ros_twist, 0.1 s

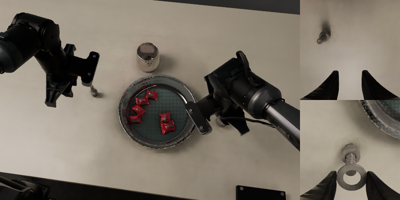R 271 -175 106, 14 -19 -97, 84 55 1, 35. L 274 228 132, -1 0 -100, -100 4 1, 27. Camera -13 -19 741, 42 6 -91, 13 -99 0

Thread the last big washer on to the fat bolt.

right_twist: {linear: {x: 0.006, y: -0.011, z: -0.009}, angular: {x: 0.00, y: 0.00, z: 0.00}}
right_gripper: {position: 0.028}
left_twist: {linear: {x: 0.000, y: 0.000, z: 0.000}, angular: {x: 0.00, y: 0.00, z: 0.00}}
left_gripper: {position: 0.027}
